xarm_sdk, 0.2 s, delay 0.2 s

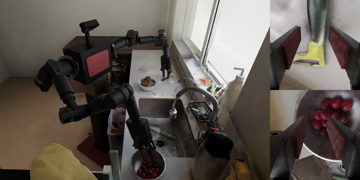R 732 -422 129, 34 -2 -94, -94 0 -34, 31. L 396 498 28, 3 16 -99, -99 13 -1, 43. Camera 929 -826 824, -46 68 -57, 83 56 0
right.set_servo_cartesian([731.8, -422.4, 129.2, -160.0, -1.2, -90.2])
right.set_gripper_position(311)
left.set_servo_cartesian([396.5, 497.7, 28.2, -179.2, 9.4, -97.2])
left.set_gripper_position(424)

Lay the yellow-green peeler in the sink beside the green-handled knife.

right.set_servo_cartesian([731.9, -422.4, 129.3, -160.0, -1.1, -90.2])
right.set_gripper_position(334)
left.set_servo_cartesian([396.8, 499.7, 19.2, -179.7, 9.7, -97.2])
left.set_gripper_position(375)
